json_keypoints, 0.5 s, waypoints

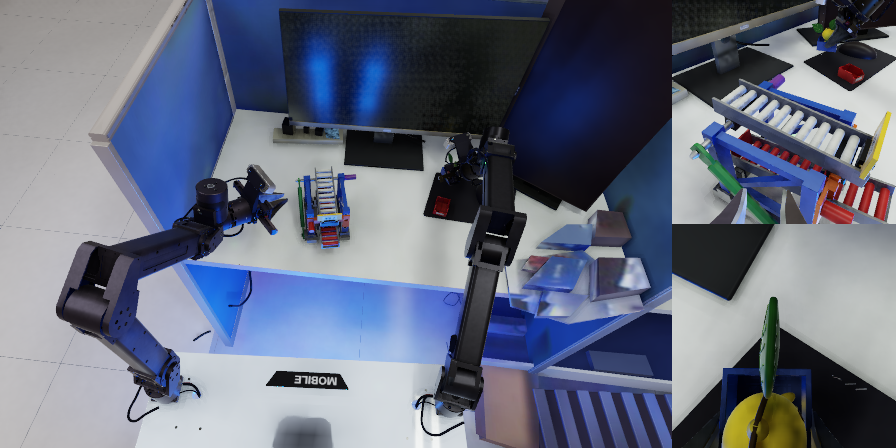R 613 -377 68, 52 24 -82, 41 -91 -1, 37. L 405 90 187, 61 -74 -28, -78 -63 -3, 16. Camera -171 -44 946, 56 0 -83, 4 -100 3
{"right": {"points": [550.8, -405.7, 166.6, 601.6, -351.0, 68.4, 625.0, -403.5, 68.1]}, "left": {"points": [331.2, 178.3, 220.8, 390.6, 78.2, 186.6, 418.7, 101.0, 187.8]}}

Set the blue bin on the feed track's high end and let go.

{"right": {"points": [490.5, -223.1, 241.4, 555.0, -180.7, 146.9, 567.8, -223.2, 146.9]}, "left": {"points": [331.1, 178.3, 220.6, 390.4, 78.0, 186.5, 418.8, 101.0, 187.8]}}
